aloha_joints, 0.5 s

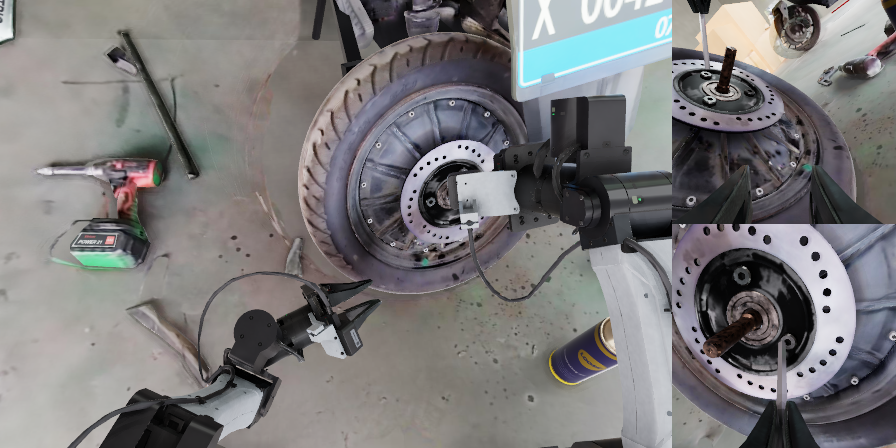R joints 6 89 109 -71 -8 -95, 371 -163 341, 61 21 -76, 74 18 65, 6. L joints -22 81 12 73 40 35, 259 5 193, 46 -89 6, -69 -39 -61, 32. Camera -5 52 892, 48 0 -87, 1 -100 0
[-0.389, 1.406, 0.216, 1.269, 0.705, 0.604, 0.32, 0.108, 1.545, 1.897, -1.231, -0.145, -1.666, 0.06]

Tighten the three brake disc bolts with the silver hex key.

[-0.389, 1.406, 0.216, 1.269, 0.705, 0.604, 0.33, 0.103, 1.594, 1.952, -1.261, -0.144, -1.665, 0.00]
